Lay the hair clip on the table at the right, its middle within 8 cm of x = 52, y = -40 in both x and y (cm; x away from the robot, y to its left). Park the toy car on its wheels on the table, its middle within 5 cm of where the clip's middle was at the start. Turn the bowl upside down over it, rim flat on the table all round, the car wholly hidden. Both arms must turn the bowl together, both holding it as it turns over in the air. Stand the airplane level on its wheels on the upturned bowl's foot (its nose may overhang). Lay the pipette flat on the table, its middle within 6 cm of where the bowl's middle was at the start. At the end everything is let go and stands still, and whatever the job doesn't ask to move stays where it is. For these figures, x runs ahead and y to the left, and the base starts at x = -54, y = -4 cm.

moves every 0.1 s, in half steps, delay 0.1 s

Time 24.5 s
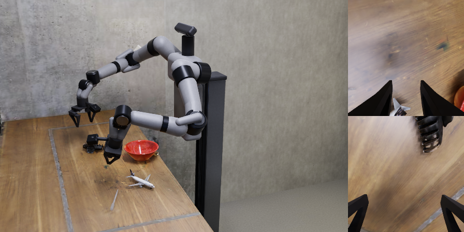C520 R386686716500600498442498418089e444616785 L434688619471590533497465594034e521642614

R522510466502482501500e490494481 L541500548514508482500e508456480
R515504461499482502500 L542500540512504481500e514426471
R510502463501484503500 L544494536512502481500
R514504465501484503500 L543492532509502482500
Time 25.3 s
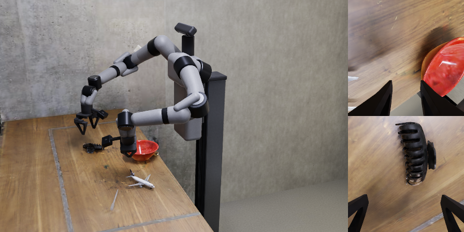C520 R396692702501600500464500407089e441618779 L453690643499585553491447584034e523622608

R505498483499492502500 L517496511501498492500
R503496482499492504500 L523502513504498491500e498464499
R505498481499492502500 L523502513504498491500
R503498482499492502500 L510494506502498494500
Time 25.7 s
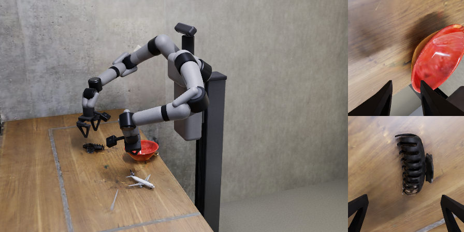C520 R397692699501600500469500405089e441618777 L458691647505583555487446583034e522617608

R503498486499494502500 L510496506
R503500493502496501500 L513502505500498496500e493468502
R502502494e495486490 L513500505500498494500e490464503
R503500493502494501500e495484490 L502494501
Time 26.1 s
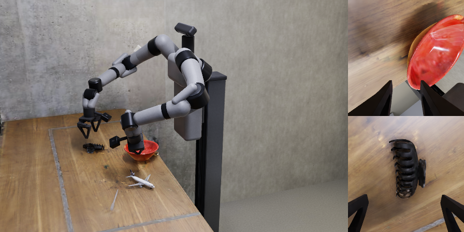C520 R399693697501600500472500404089e440618775 L463692649510582556484445582034e521614608

R499496491 L494492504500500500500
R503496488 L507498509
R498496493 L506498507e492478503
R497494497 Le492476503
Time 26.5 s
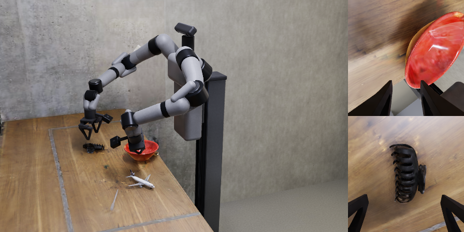C520 R400694696501600501474501403089e440618774 L462691650510582557484445582034e521612608

R497494497 L491494494
R496494499 L491494496
R494494498 L494496498
R494496498 L496496499
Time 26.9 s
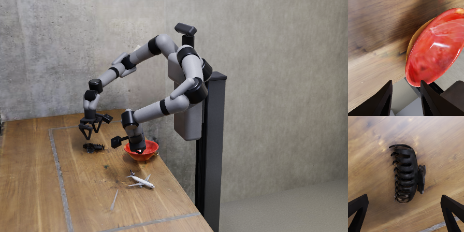C520 R400694696501600501474501403089e439618774 L463691650510582557484445582034e520609609

R497496497 L496498499
L496498499
hold
hold
hold
